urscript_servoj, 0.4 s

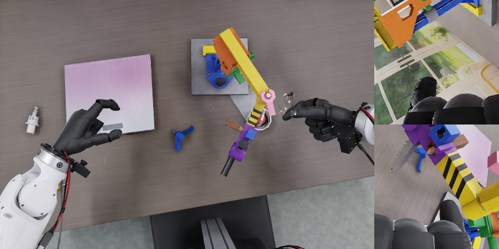R joints 7 -6 -23 -112 99 43 8, 385 -194 284, 37 93 -1, -4 2 100, 52, tips -3 -109 201, 3 -179 198, -3 -123 118, 10 -123 107, 23 -120 99. L joints 21 -15 18 -96 -37 -31 8, 453 205 257, -5 -99 -11, 95 -1 -30, 46, tips -32 111 200, -27 168 199, -27 122 116, -12 121 111, 6 120 104. Camera 347 50 1167, 8 -1 -100, -16 -99 0
servoj([0.1157, -0.1076, -0.4031, -1.9548, 1.7231, 0.7542, 0.1328]) # right
rq_move(112) # right
set_thumb([-0.003, -0.109, 0.201]) # right
set_index([0.003, -0.179, 0.198]) # right
set_middle([-0.003, -0.123, 0.118]) # right
set_ring([0.010, -0.123, 0.107]) # right
set_little([0.023, -0.120, 0.099]) # right
servoj([0.3592, -0.2588, 0.3063, -1.6803, -0.6408, -0.5381, 0.1310]) # left
rq_move(126) # left
set_thumb([-0.032, 0.111, 0.200]) # left
set_index([-0.027, 0.168, 0.199]) # left
set_middle([-0.027, 0.122, 0.116]) # left
set_ring([-0.012, 0.121, 0.111]) # left
set_little([0.006, 0.120, 0.104]) # left

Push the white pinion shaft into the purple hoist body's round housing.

rq_move(116) # right
set_little([0.024, -0.120, 0.099]) # right
servoj([0.3734, -0.2188, 0.3182, -1.6410, -0.7314, -0.4872, 0.1245]) # left
rq_move(119) # left
set_thumb([-0.032, 0.112, 0.200]) # left
